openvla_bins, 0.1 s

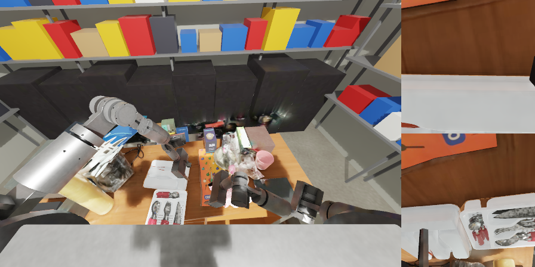R 43 345 781, -41 55 73, -24 71 -67, 96. L -81 261 927, 36 66 66, -9 73 -68, 96. Base. Camera 928, -2 -69 -72

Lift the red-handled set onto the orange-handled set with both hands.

128 128 128 128 128 128 254 128 128 128 128 128 128 255 124 128 130
